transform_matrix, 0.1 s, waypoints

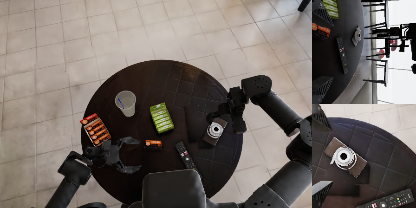R 424 -318 127, 0 0 -100, 0 100 0, 108. L 296 83 142, 1 -95 -31, -100 -1 0, 108. Camera 32 24 1210, 44 -2 -90, -9 -100 -2
right matrix: -1.000 0.004 0.001 0.424 0.004 1.000 -0.003 -0.318 -0.001 -0.003 -1.000 0.127; gripper: 0.108
left matrix: 0.001 -1.000 0.006 0.296 -0.311 -0.006 -0.950 0.083 0.950 -0.001 -0.311 0.142; gripper: 0.108

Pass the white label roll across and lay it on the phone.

done
